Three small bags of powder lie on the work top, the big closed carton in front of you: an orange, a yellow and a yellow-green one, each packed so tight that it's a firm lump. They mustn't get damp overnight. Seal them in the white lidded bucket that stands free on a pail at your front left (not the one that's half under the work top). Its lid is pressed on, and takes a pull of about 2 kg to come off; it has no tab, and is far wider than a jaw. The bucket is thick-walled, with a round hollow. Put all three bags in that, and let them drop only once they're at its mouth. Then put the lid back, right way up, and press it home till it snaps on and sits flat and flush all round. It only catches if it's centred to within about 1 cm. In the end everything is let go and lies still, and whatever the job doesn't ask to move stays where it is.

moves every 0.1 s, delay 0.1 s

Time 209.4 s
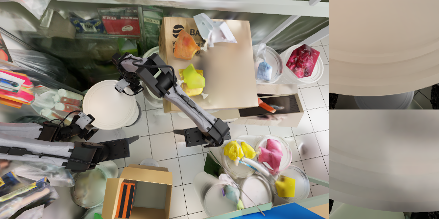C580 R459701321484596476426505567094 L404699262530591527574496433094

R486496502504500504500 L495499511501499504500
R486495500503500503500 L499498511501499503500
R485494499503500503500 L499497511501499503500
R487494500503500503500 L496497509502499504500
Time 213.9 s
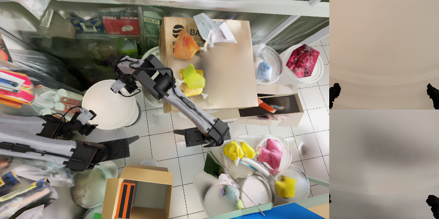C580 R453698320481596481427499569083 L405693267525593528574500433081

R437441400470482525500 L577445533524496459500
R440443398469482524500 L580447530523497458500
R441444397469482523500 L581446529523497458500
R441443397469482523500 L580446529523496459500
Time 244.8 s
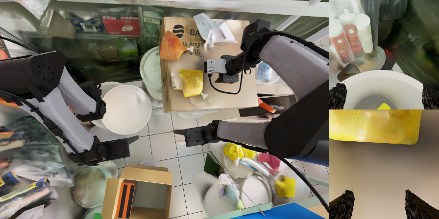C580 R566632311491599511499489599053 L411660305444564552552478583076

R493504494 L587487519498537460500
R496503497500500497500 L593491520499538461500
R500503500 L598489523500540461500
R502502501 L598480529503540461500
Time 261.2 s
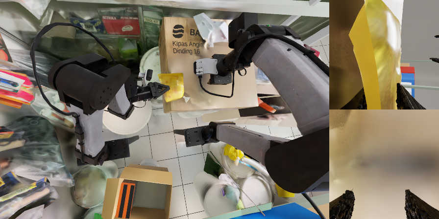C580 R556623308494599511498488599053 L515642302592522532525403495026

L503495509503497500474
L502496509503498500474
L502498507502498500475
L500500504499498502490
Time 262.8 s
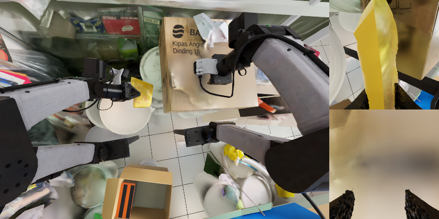C580 R556623308494599511498488599053 L469642296562577514578438496023

L388509494500524540490
L411525493496521537490
L421531494494517534490
L419527499496513533490
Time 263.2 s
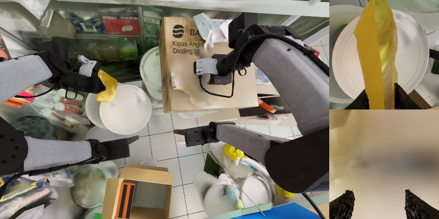C580 R557623308494599511498488599053 L434647299523597509596479479023

L414522508499510534490
L422519510501507530490
L434518507499506525490
L458513501498503514490
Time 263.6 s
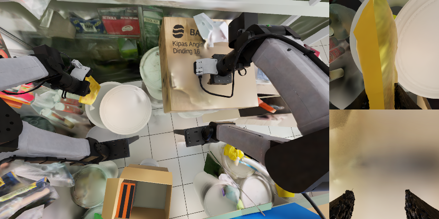C580 R556623308494599511498488599053 L412656301494600507596508473023

L478510495497500505490
L490503496
L494500498
L495499498
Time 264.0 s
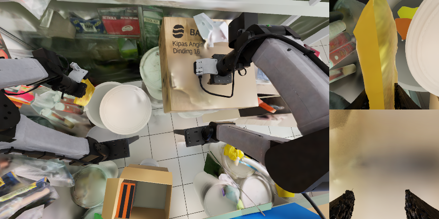C580 R556623308494599511498488599053 L408659300490599505595511471023

L495499498
L495499498
L496499497
L496498497
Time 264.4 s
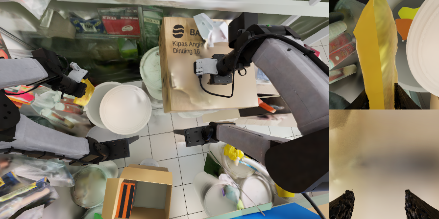C580 R556623308494599511498488599053 L407659300490599505595511472023

L498498498
hold
hold
L502500497
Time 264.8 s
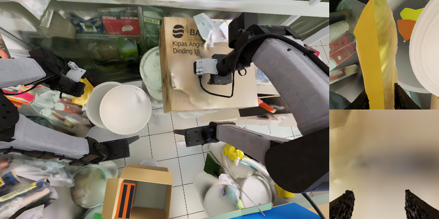C580 R556623308494599511498488599053 L406659301490599506595512472023

L502500497
L502500497
L501500498
hold
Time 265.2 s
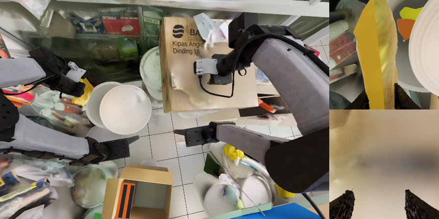C580 R556623308494599511498488599053 L406659300490599505595511472023

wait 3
L497505507503500502490
L493510514506500504490
R500500500500501501500 L492525517508500504490
R500500499 L491538518508500505490
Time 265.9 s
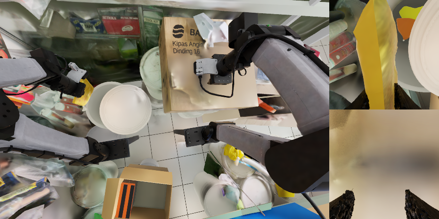C580 R557623308494599511498488599053 L406661301489599506595512472023

R493499499499503501500 L494550512507500503490
R485499499499503502500 L498555505504500502490
R468497499498502503508 L501552498502501501490
R451496499496500503508 L502546496501500501490
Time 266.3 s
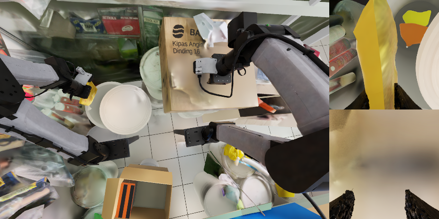C580 R554623309494599512499488599056 L405678302489599506595512472023

R435495499495497504512 L503533495500500500490
R428495497494495504508 L503523494500500500490
R425495494493494504512 L502512495500500500529
R425494494493492503509 L501506497501500501529
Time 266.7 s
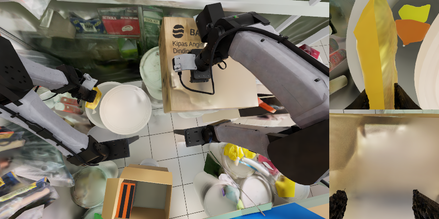C580 R530621312489599509487489598071 L407686300491600503595510472027

R424497495493491504512 L502504497500501500524
R423501497494489504508 L504505494
R426514499495487506511 L508499489497504496507
R427524501497486507507 L512493485496506494507
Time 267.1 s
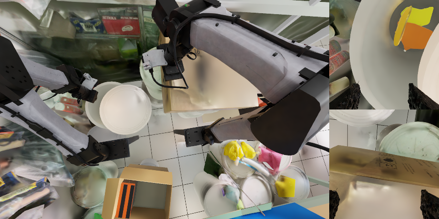C580 R503621313483598504471491595087 L406686301490599505595511471054

R438540503499486508507 L515475485498514491524
R445549506501486509500 L517456486501521489521
R460557506502487508500 L521448480509532487525
R472563503502487507500 L526452471514541486515
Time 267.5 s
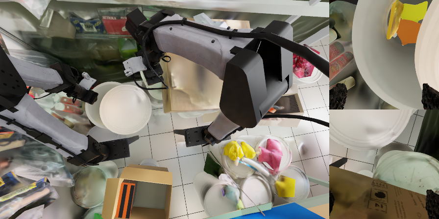C580 R487635315478598499459492591093 L405675300493599509589511456085

R485569498501488505500 L530477452513545486509
R491572495500489504500 L531497444513546487500
R495572493499489504500 L532516441512541488500
R496571492499489504500 L529524443512537490500
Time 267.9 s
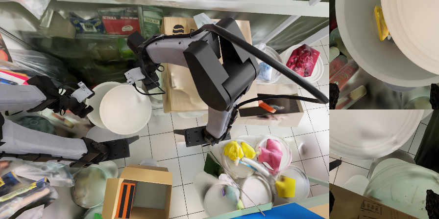C580 R486658314477597495451493587093 L409670281509598516569505428093

R500565490498491502500 L527527454511527491500
R504559488496493501500 L527531461507519491500
R507544486495495499500 L531526470503509489500
R510532484494497498500 L531518477501502488500
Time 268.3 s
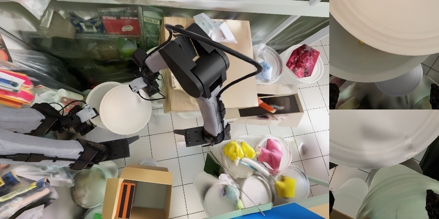C580 R487678312478597490444496583093 L413680265520597516556502417093

R508518486496498498500 L526508488502500491500
R505511488497499499500 L524504494502500492500
R505508489 L524501496502500492500
R506507489497499499500 L524501496502500492500
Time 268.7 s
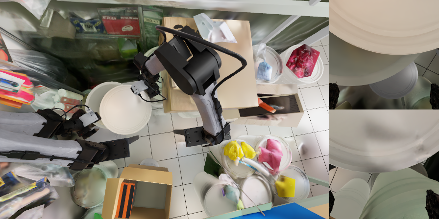C580 R487679312478597489444497583093 L413681263520597516557502418093

R507508488497499498500 L524501496502500492500
R507508488496499498500 L524501496502500492500
R506507489497499498500 L520501497502500493500
R505505492 L513500498501500495500
